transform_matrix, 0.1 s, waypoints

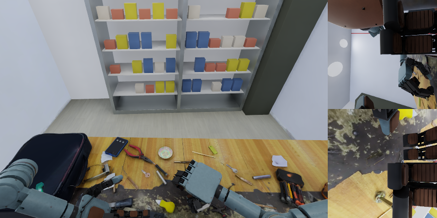R 341 -79 45, 12 1 -99, -86 -51 -11, 28, tips -73 -77 105, -74 -112 112, -53 -125 111, -14 -81 61, 5 -92 52. L 256 104 188, 22 -76 61, -39 -64 -66, 146, tips -82 47 121, -118 210 87, -92 222 82, -12 82 61, 8 92 53. Base. Camera 56 2 664, 79 0 -61, -1 -100 0
right matrix: 0.502 -0.856 0.123 0.341 -0.863 -0.505 0.006 -0.079 0.057 -0.109 -0.992 0.045; gripper: 0.028; thumb: -0.073 -0.077 0.105; index: -0.074 -0.112 0.112; middle: -0.053 -0.125 0.111; ring: -0.014 -0.081 0.061; little: 0.005 -0.092 0.052
left matrix: -0.892 -0.393 0.223 0.256 0.094 -0.644 -0.759 0.104 0.442 -0.656 0.612 0.188; gripper: 0.146; thumb: -0.082 0.047 0.121; index: -0.118 0.210 0.087; middle: -0.092 0.222 0.082; ring: -0.012 0.082 0.061; little: 0.008 0.092 0.053
base: 0.000 0.000 0.000

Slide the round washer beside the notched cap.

right matrix: 0.530 -0.844 0.087 0.381 -0.846 -0.532 -0.008 -0.070 0.053 -0.070 -0.996 0.045; gripper: 0.029; index: -0.074 -0.112 0.111; middle: -0.053 -0.125 0.110; ring: -0.014 -0.081 0.062; little: 0.005 -0.092 0.053
left matrix: -0.892 -0.392 0.225 0.256 0.092 -0.645 -0.759 0.103 0.442 -0.656 0.611 0.188; gripper: 0.147; thumb: -0.081 0.047 0.121
base: 0.000 0.000 0.001
